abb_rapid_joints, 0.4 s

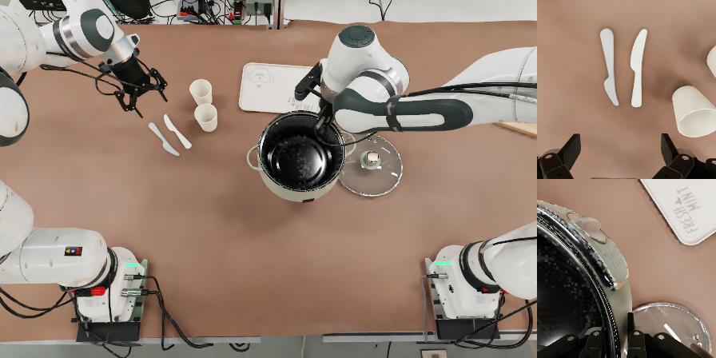R joints 29 10 18 -120 -3 130 -3, 393 -111 195, -1 2 -100, 78 -63 -2, 20. L joints 0 15 -5 -118 -19 112 -35, 479 416 161, -35 -30 -89, 64 -76 0, 89. Camera -93 68 1033, 36 -1 -93, -1 -100 1
T_ROB_R: MoveAbsJ [28.9,10.2,17.6,-119.7,-3.3,129.8,-2.8], vmax, fine, tool0;
T_ROB_R: g_MoveTo 20.0;
T_ROB_L: MoveAbsJ [0.5,15.0,-5.1,-117.8,-18.6,111.7,-34.6], vmax, fine, tool0;
T_ROB_L: g_MoveTo 88.7;

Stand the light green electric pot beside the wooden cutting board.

T_ROB_R: MoveAbsJ [21.2,-3.4,12.2,-135.6,0.4,132.0,-17.6], vmax, fine, tool0;
T_ROB_R: g_MoveTo 0.0;
T_ROB_L: g_MoveTo 89.4;
